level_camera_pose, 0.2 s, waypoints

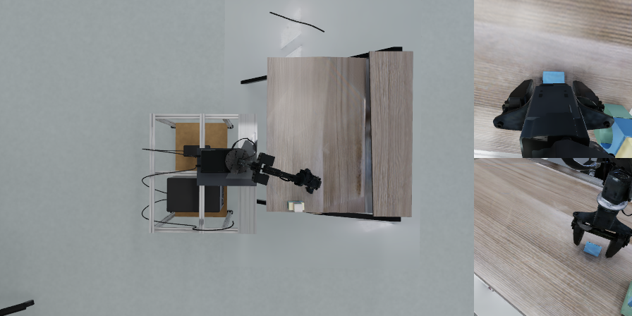R 227 1954 -96, 0 100 0, 17 0 -99, 50. Camera 1978, -3 100 0, 100 3 0
R557989226500600500517500401050

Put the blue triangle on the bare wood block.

R557990226500600500517500401047
